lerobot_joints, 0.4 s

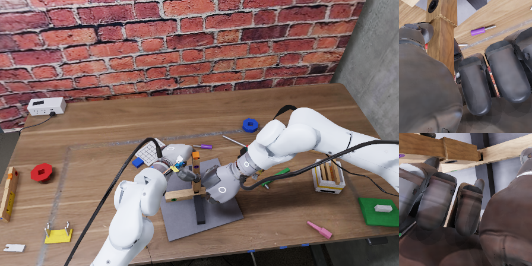R joints 3 -54 -65 -117 -103 62 -18, 458 -55 120, 67 6 -74, 31 -93 21, 57, tips -65 -132 232, -61 -200 233, -26 -147 132, -5 -150 127, 11 -158 120. L joints 51 30 30 -130 56 26 -44, 492 6 155, 1 -26 -97, 100 3 0, 18, tips -70 154 215, -69 181 215, -34 149 119, -14 153 120, 4 157 115. Camera 41 66 873, 64 -10 -76, -15 -99 0
{"right_j1.pos": 2.5, "right_j2.pos": -53.5, "right_j3.pos": -64.7, "right_j4.pos": -117.5, "right_j5.pos": -103.4, "right_j6.pos": 61.8, "right_j7.pos": -17.7, "right_grip.pos": 61, "right_thumb_x.pos": -64.8, "right_thumb_y.pos": -132.1, "right_thumb_z.pos": 232.4, "right_index_x.pos": -61.4, "right_index_y.pos": -199.9, "right_index_z.pos": 232.9, "right_middle_x.pos": -26.2, "right_middle_y.pos": -147.2, "right_middle_z.pos": 132.5, "right_ring_x.pos": -5.1, "right_ring_y.pos": -149.9, "right_ring_z.pos": 127.0, "right_little_x.pos": 11.4, "right_little_y.pos": -158.2, "right_little_z.pos": 120.4, "left_j1.pos": 50.6, "left_j2.pos": 29.9, "left_j3.pos": 30.3, "left_j4.pos": -129.8, "left_j5.pos": 55.7, "left_j6.pos": 25.8, "left_j7.pos": -44.3, "left_grip.pos": 19, "left_thumb_x.pos": -69.9, "left_thumb_y.pos": 154.3, "left_thumb_z.pos": 214.6, "left_index_x.pos": -69.4, "left_index_y.pos": 180.9, "left_index_z.pos": 215.3, "left_middle_x.pos": -33.8, "left_middle_y.pos": 149.2, "left_middle_z.pos": 119.5, "left_ring_x.pos": -14.3, "left_ring_y.pos": 153.1, "left_ring_z.pos": 119.5, "left_little_x.pos": 3.8, "left_little_y.pos": 157.1, "left_little_z.pos": 114.7}

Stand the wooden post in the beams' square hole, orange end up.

{"right_j1.pos": 2.5, "right_j2.pos": -53.5, "right_j3.pos": -64.7, "right_j4.pos": -117.5, "right_j5.pos": -103.4, "right_j6.pos": 61.8, "right_j7.pos": -17.7, "right_grip.pos": 64, "right_thumb_x.pos": -64.6, "right_thumb_y.pos": -132.6, "right_thumb_z.pos": 232.4, "right_index_x.pos": -61.0, "right_index_y.pos": -199.0, "right_index_z.pos": 232.9, "right_middle_x.pos": -26.2, "right_middle_y.pos": -147.2, "right_middle_z.pos": 132.4, "right_ring_x.pos": -5.1, "right_ring_y.pos": -149.9, "right_ring_z.pos": 127.1, "right_little_x.pos": 11.4, "right_little_y.pos": -158.2, "right_little_z.pos": 120.4, "left_j1.pos": 51.4, "left_j2.pos": 29.8, "left_j3.pos": 30.2, "left_j4.pos": -129.0, "left_j5.pos": 55.3, "left_j6.pos": 25.7, "left_j7.pos": -43.3, "left_grip.pos": 0, "left_thumb_x.pos": -69.9, "left_thumb_y.pos": 154.2, "left_thumb_z.pos": 214.7, "left_index_x.pos": -69.4, "left_index_y.pos": 180.9, "left_index_z.pos": 215.4, "left_middle_x.pos": -33.8, "left_middle_y.pos": 149.2, "left_middle_z.pos": 119.5, "left_ring_x.pos": -14.3, "left_ring_y.pos": 153.1, "left_ring_z.pos": 119.5, "left_little_x.pos": 3.8, "left_little_y.pos": 157.2, "left_little_z.pos": 114.6}
